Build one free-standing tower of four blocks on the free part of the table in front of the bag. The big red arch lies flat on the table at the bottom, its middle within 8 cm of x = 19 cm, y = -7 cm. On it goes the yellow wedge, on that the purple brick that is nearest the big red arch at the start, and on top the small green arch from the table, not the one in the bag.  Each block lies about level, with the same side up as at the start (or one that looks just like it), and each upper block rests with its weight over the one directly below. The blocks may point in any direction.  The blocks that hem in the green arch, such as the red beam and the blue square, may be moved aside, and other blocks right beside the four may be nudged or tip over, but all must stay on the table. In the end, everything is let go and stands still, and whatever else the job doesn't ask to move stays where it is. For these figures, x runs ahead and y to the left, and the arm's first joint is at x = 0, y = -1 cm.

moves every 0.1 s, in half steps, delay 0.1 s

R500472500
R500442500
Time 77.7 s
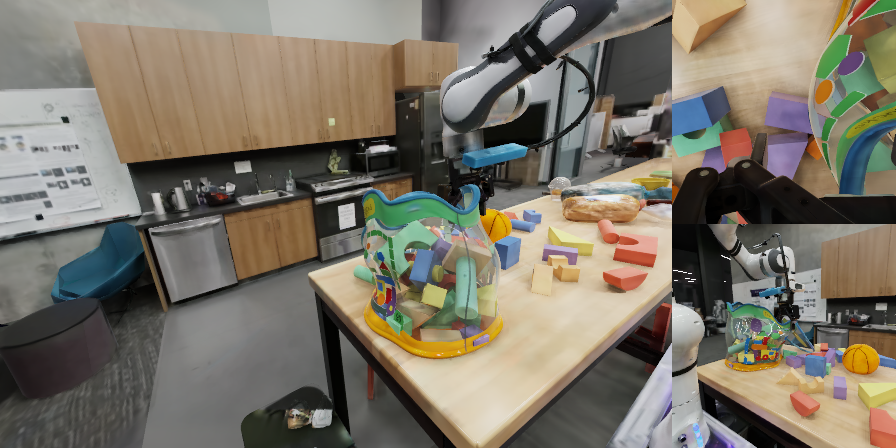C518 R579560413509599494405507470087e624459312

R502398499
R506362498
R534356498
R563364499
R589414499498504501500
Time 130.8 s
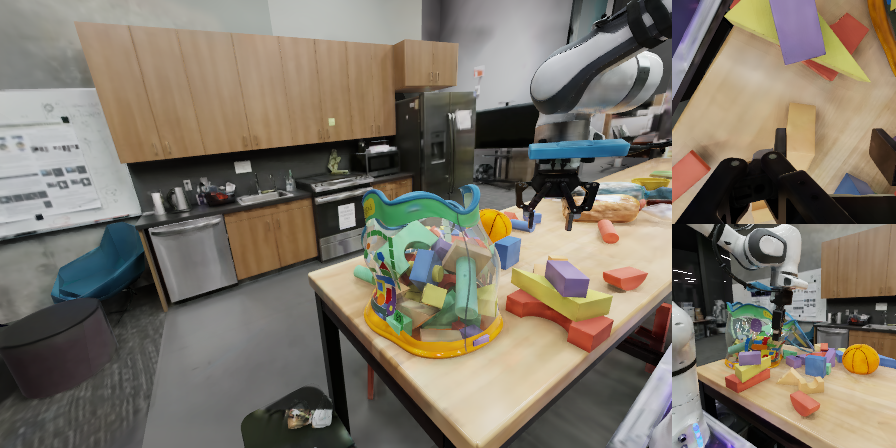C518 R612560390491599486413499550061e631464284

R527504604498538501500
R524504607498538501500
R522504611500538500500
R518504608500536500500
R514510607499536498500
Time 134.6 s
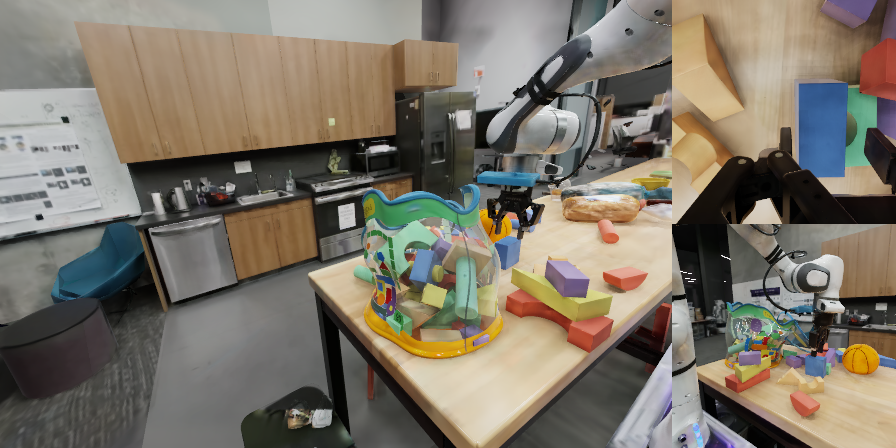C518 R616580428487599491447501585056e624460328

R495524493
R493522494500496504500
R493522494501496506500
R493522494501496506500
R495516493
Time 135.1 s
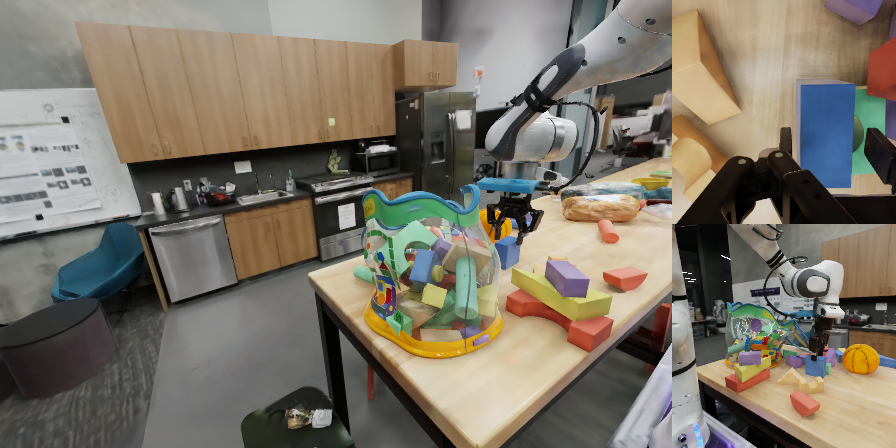C518 R616584428487599490446501584056e623461330

R495510493
R496504495
R496502495
R498502494
R499500494
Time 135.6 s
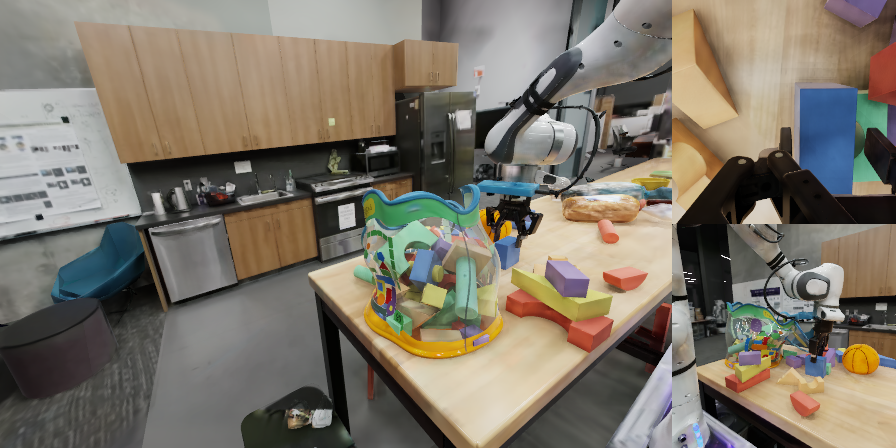C518 R615586428485598490445500584056e623461331

R500500496
hold
R499496498
R499496498
R497496499
R497496499
R497496499
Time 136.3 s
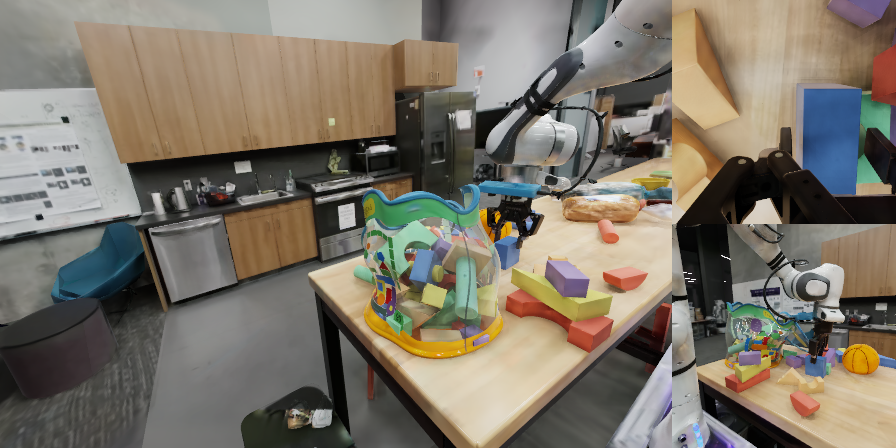C518 R615586428485598491445500584056e623461331

hold
hold
hold
hold
R499502498499500498460
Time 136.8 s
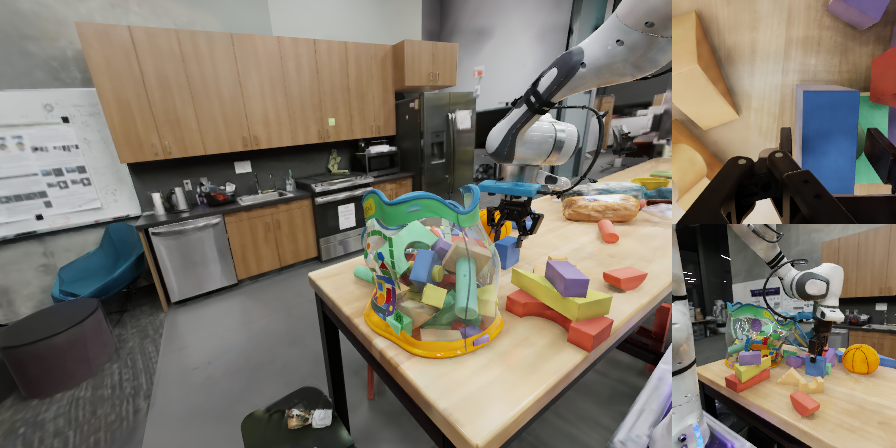C518 R615585428485598491445499583056e623461331

R500500500499500498460
R502500499499500498460
R502500499499502498460
R502500499499502498464
R502500499499502498464
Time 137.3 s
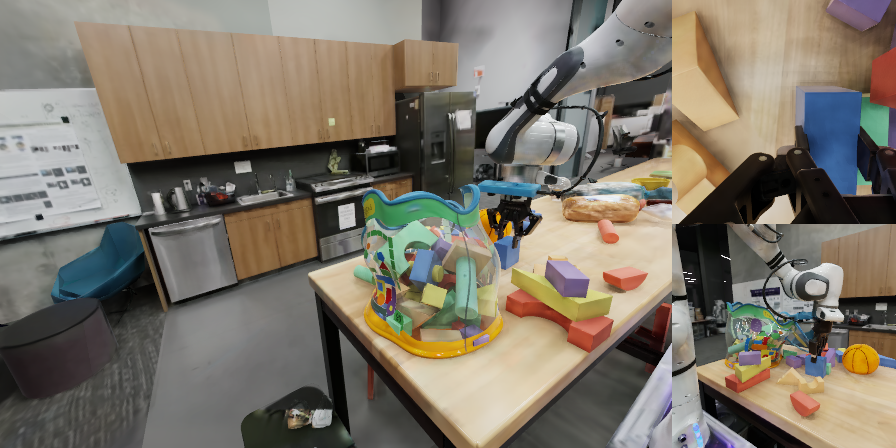C518 R615585428485598491445499583036e623461331

R502500499499500498464
hold
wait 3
R500488489
R498476479
R485476465
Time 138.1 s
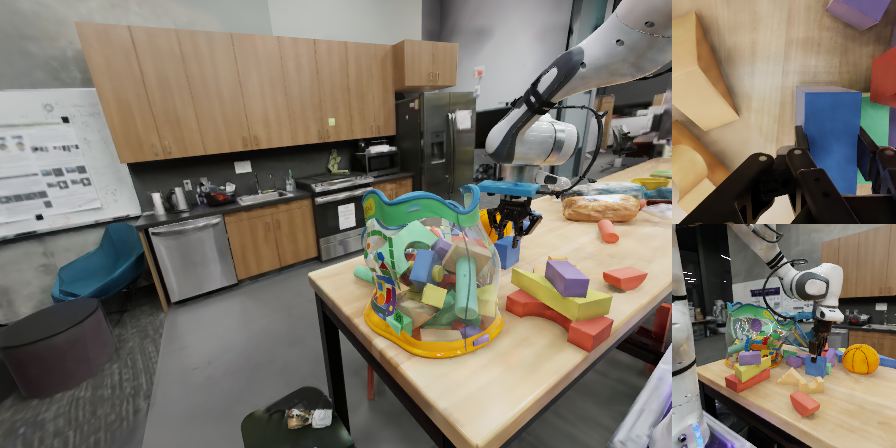C518 R615585428485598491445500584036e623461330

R472478455
R463486449
R457494447
R467508458
R478522468
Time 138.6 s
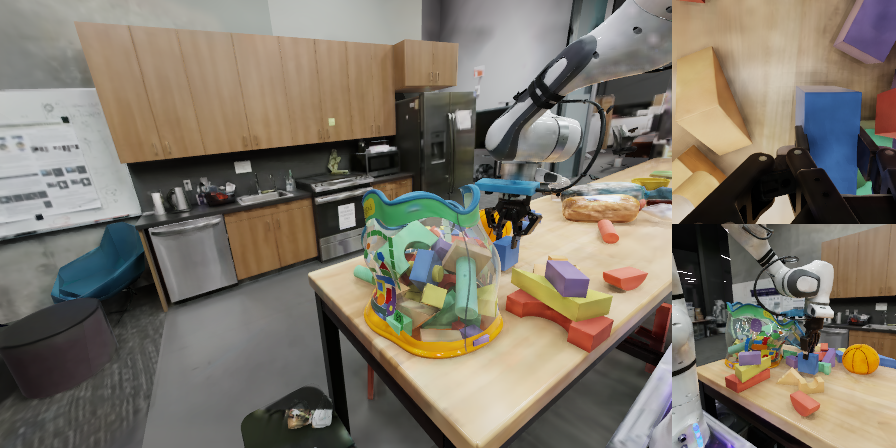C518 R609583420485598490445501583036e623459324

R489522485
R496518495
R496510502
R496504506
R496502506503502501520
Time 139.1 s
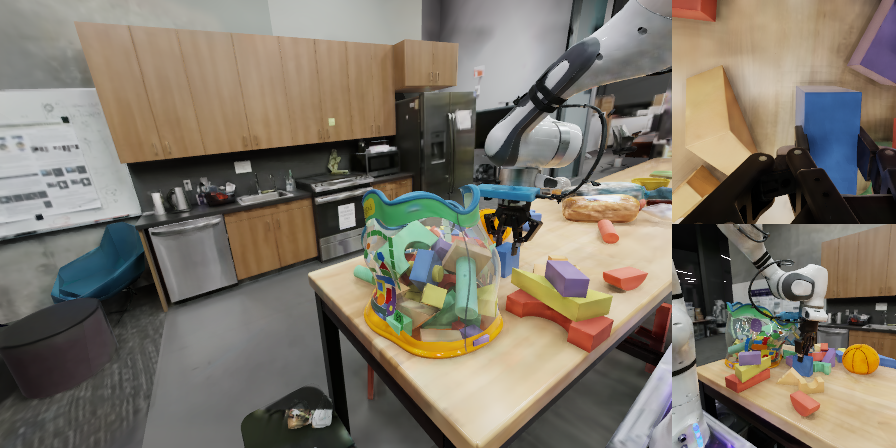C518 R608585417486598489445501583036e623459322

R496502506503502501520
R498502505503502501520
R497502503503500501512
hold
hold
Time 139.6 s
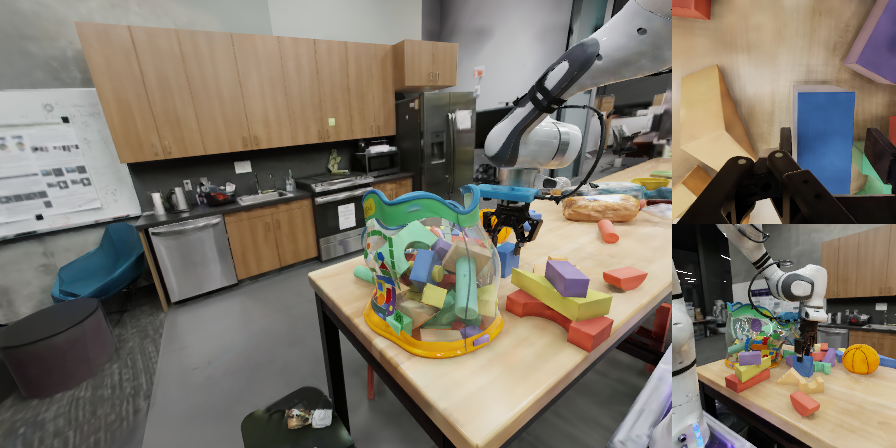C518 R607586418486599491445500583055e623459322

hold
hold
hold
hold
hold
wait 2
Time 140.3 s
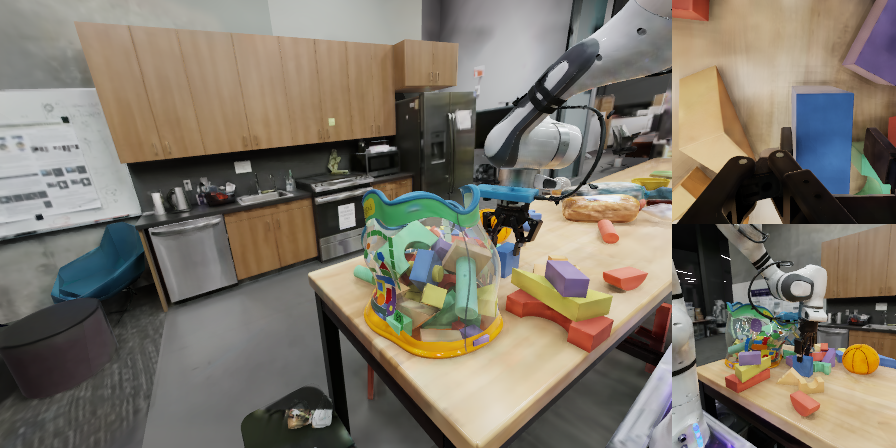C518 R607586418486599491445500584055e623459322

hold
R500498500
R500494500
R501470502
R502446504501498497500
R515436529504498494500
R526436550506496489500
R535448557504496485500
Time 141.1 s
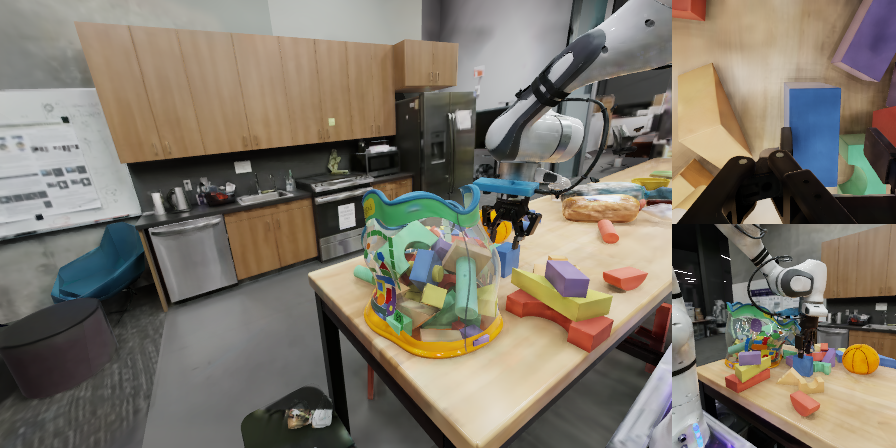C518 R607580420485599494445497583055e624459320

R541468565503496481500
R542486567500496480500
R540498568498498481500
R537506565497498484500
R528506551496500486500
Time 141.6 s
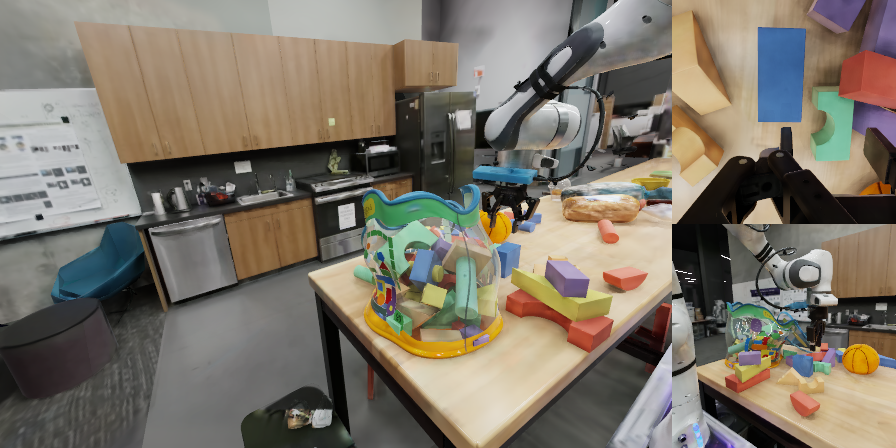C518 R613574430492600500442495582055e623459322

R523512544497500488500
R523514538499500487500
R522514536499500487500
R521514534500500489500
R521514534500502489500
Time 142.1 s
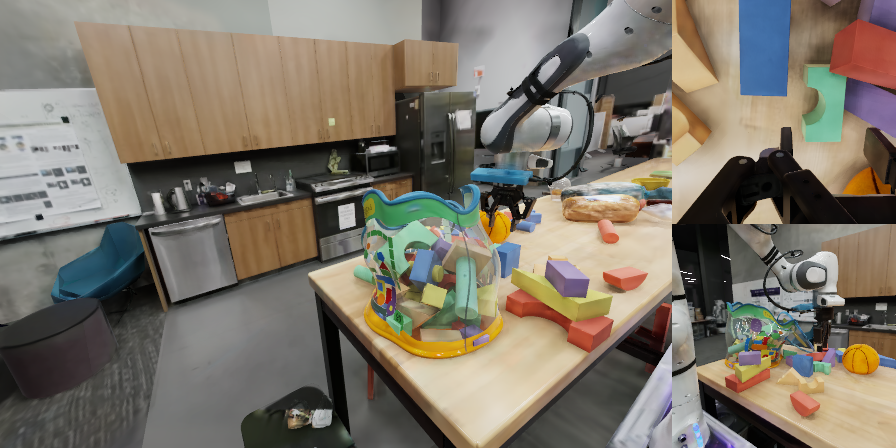C518 R615576436495600500441497581055e623460328

R521514534500502489500
R521514533500500489500
R518514531500500489500
R516510526499500492500
R516508521499502492500
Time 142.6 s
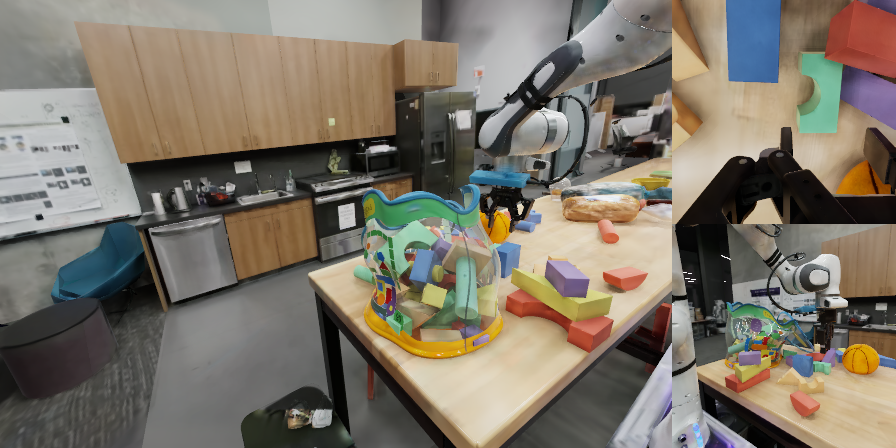C518 R616578439496600501441497581055e623461330

R514506518499502492500
R514504518499502492500
R513504516499502492500
R513504516499502492500
R510504513499500494500
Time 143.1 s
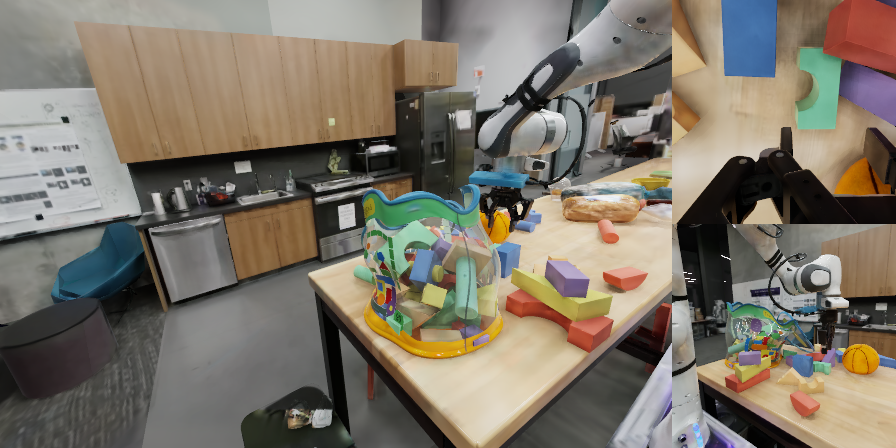C518 R617578440497600501441498581055e622461332

R506504508
R504502505
hold
hold
R497498497
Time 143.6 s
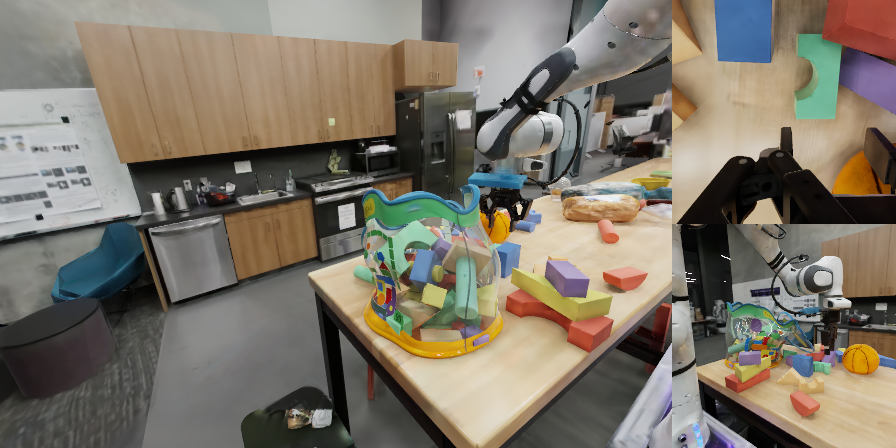C518 R619579442500600501441499581055e622462334

R496498495
R496498495
R498498494
R500498496
R500498496
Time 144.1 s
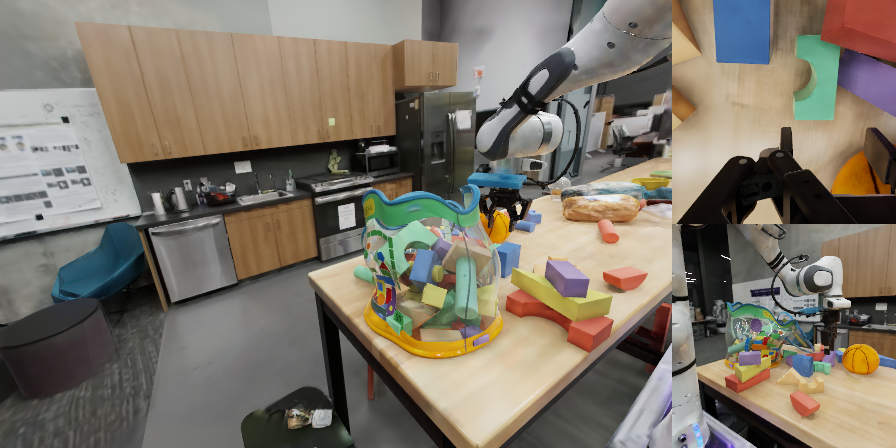C518 R618579442500600501441499581055e622462334

R500498496
R500498496
R500498496
R500498496
R498498496
R498498496
R498498496
R498498496
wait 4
R498530496
R498550496
R499564498
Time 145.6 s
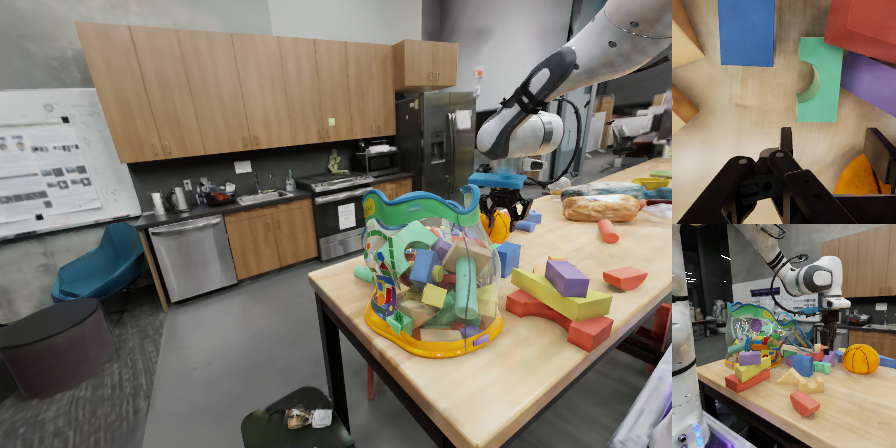C518 R618579441500600500441500581055e622462334

R499560507
R499556513
R498550516
R499544518
R498540516
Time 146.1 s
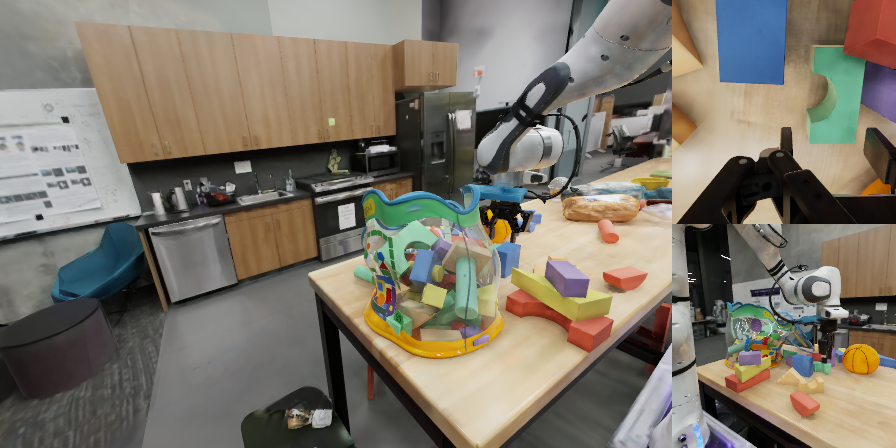C518 R618588439500600499441501581055e622463337

R498536516
R498534516
R498532516
R498532516
R498528516
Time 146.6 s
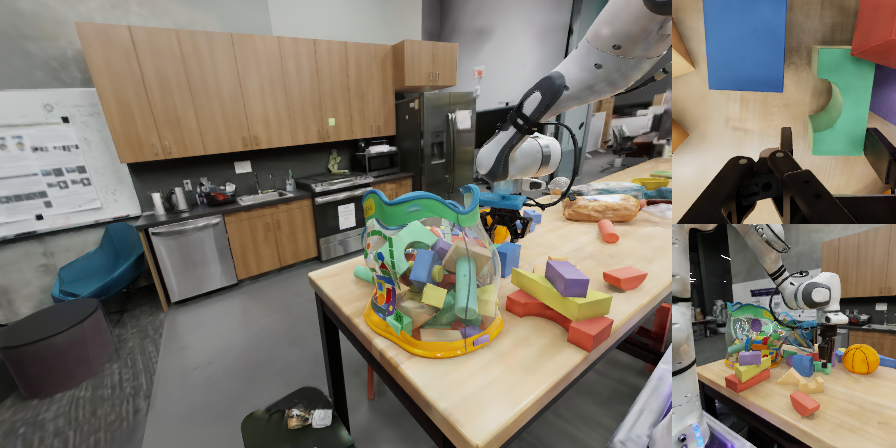C518 R618592439500600499441501581055e621464340

R498522516
R498518516
R496514517
R496512517
R497512512
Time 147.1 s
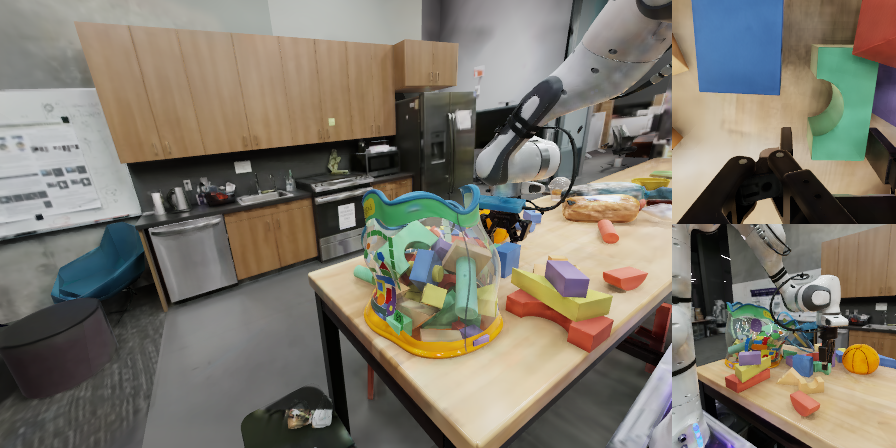C518 R618594440501600499441501581055e621464341

R497508508
R498504505
R497500503
R499498503
R499496503
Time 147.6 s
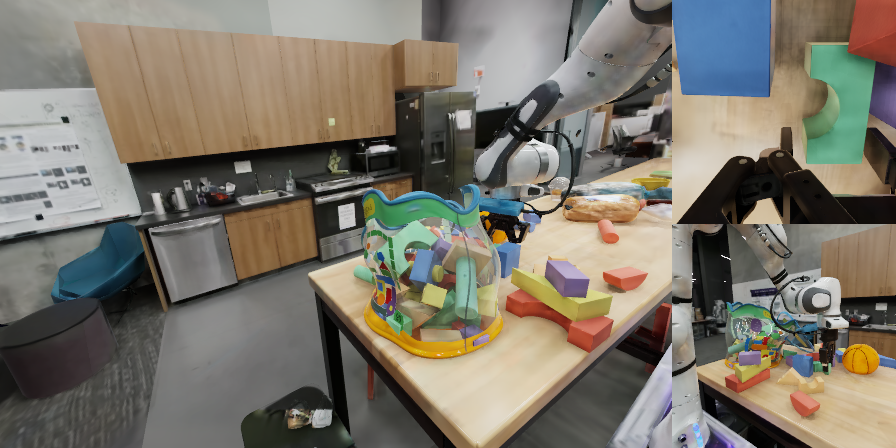C518 R618596441500600500442500581055e621465342

hold
hold
hold
hold
hold
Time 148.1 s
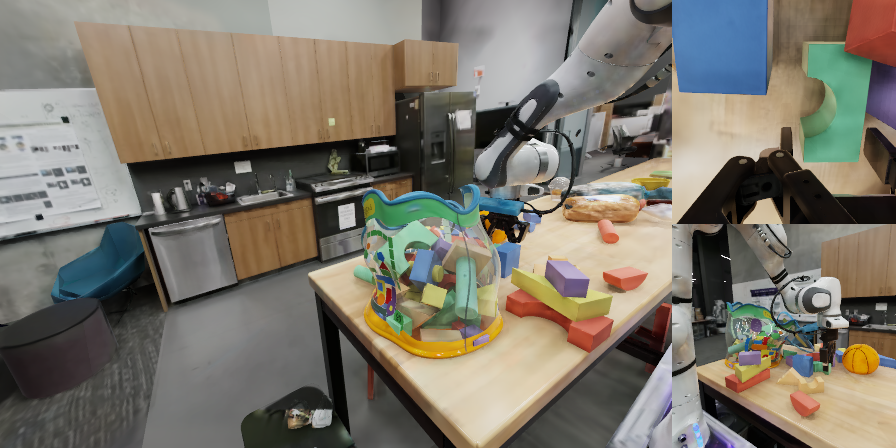C518 R618595441500600501441499581055e621465342

R502500499497502499460
R501500497497502499460
R501500497497502499460
R501502497497502499460
R501502497497502499464
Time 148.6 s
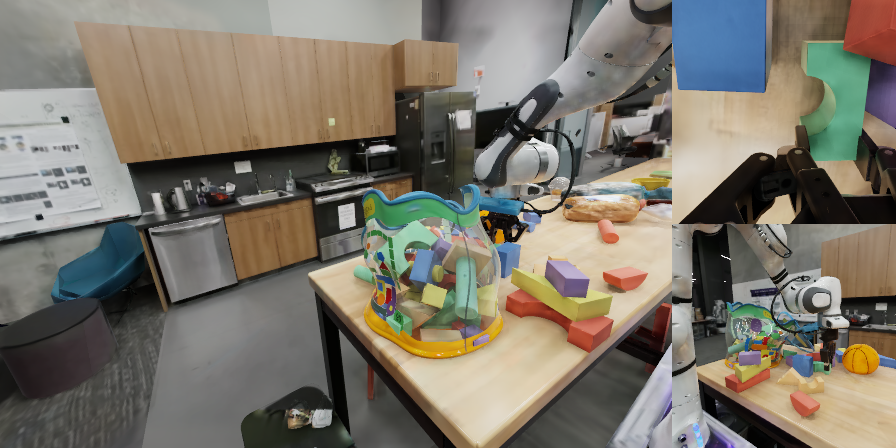C518 R618595441500600501441499581035e621465342

R499502498498502501464
R499500498500502500464
hold
hold
hold
